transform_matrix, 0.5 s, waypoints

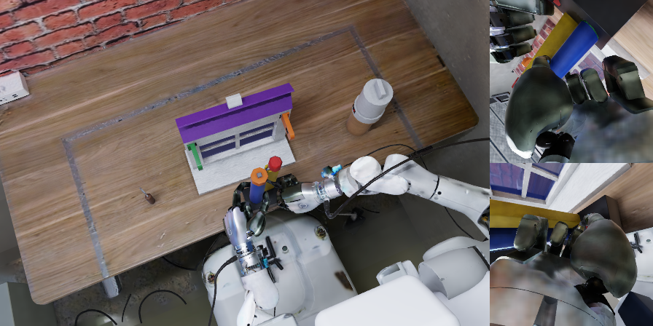R 361 -74 64, 49 10 -87, 20 -98 0, 7, tips 44 -152 234, 44 -167 235, 32 -140 150, 53 -143 142, 67 -149 120. L 366 11 128, 60 -80 -4, 80 60 1, 38, tips -9 142 239, -8 193 238, 4 149 142, 22 153 132, 41 163 118. Camera 101 162 1357, 28 -12 -95, -39 -92 0
right matrix: 0.849 0.197 0.490 0.361 0.169 -0.980 0.101 -0.074 0.500 -0.003 -0.866 0.064; gripper: 0.007; thumb: 0.044 -0.152 0.234; index: 0.044 -0.167 0.235; middle: 0.032 -0.140 0.150; ring: 0.053 -0.143 0.142; little: 0.067 -0.149 0.120
left matrix: -0.018 0.803 0.596 0.366 0.035 0.596 -0.802 0.011 -0.999 0.006 -0.039 0.128; gripper: 0.038; thumb: -0.009 0.142 0.239; index: -0.008 0.193 0.238; middle: 0.004 0.149 0.142; ring: 0.022 0.153 0.132; little: 0.041 0.163 0.118

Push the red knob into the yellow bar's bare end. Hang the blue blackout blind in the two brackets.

right matrix: 0.850 0.196 0.490 0.361 0.169 -0.981 0.100 -0.075 0.500 -0.002 -0.866 0.080; gripper: 0.000; index: 0.044 -0.167 0.234
left matrix: -0.019 0.802 0.596 0.367 0.036 0.597 -0.802 0.010 -0.999 0.006 -0.040 0.128; gripper: 0.000
